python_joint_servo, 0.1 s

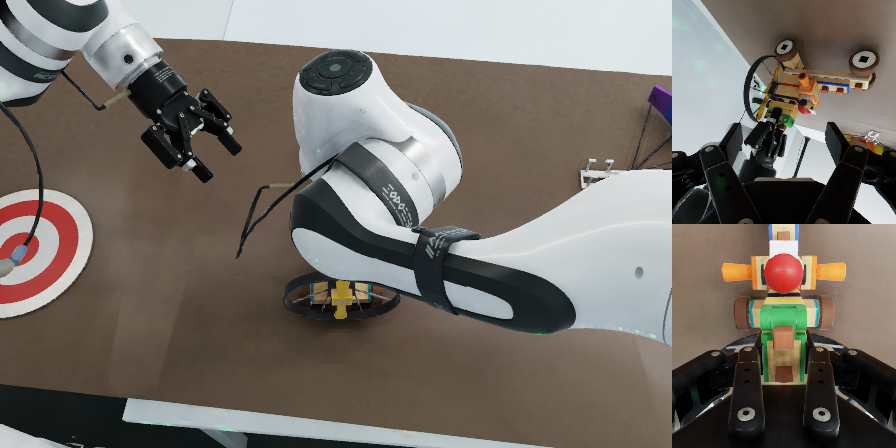R joints 51 5 0 -111 0 115 47, 345 42 162, -2 0 -100, 11 -99 0, 32. L joints -18 3 13 -113 -44 82 -74, 436 224 220, -45 -68 -58, 89 -28 -36, 80. Camera -7 8 859, 49 6 -87, 10 -99 -1
right.servo_j([0.884, 0.079, 0.005, -1.944, -0.006, 2.006, 0.817])
right.gripper.move(0.032)
left.servo_j([-0.317, 0.061, 0.227, -1.981, -0.764, 1.433, -1.298])
left.gripper.move(0.080)

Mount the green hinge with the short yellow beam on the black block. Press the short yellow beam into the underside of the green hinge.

right.servo_j([0.883, 0.081, 0.005, -1.949, -0.005, 2.015, 0.815])
right.gripper.move(0.000)
